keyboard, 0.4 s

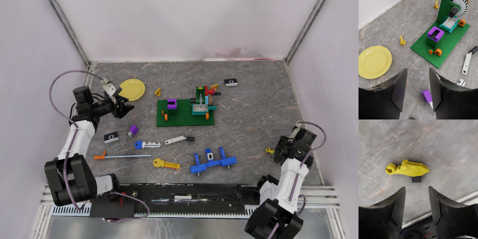R 405 902 304, 27 86 44, 86 0 -51, 43. L -240 773 508, 73 30 61, 64 1 -77, 40. Camera 962, -3 88 48, 100 3 0

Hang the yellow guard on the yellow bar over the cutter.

R> d2 f15 w2
